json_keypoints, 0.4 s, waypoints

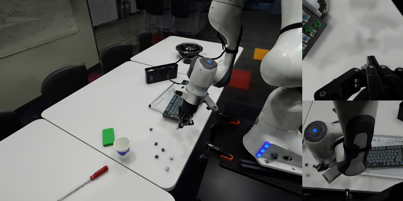R 332 -12 82, 18 10 -98, -68 73 -5, 2. Camera 154 567 689, 41 -68 -60, -87 -50 -2
{"arm": {"points": [311.1, -24.6, 199.5, 340.0, -20.5, 82.6, 324.8, -4.2, 81.5]}}

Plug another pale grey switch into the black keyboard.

{"arm": {"points": [347.4, 0.0, 206.1, 372.4, -44.5, 97.1, 355.1, -35.7, 91.4]}}
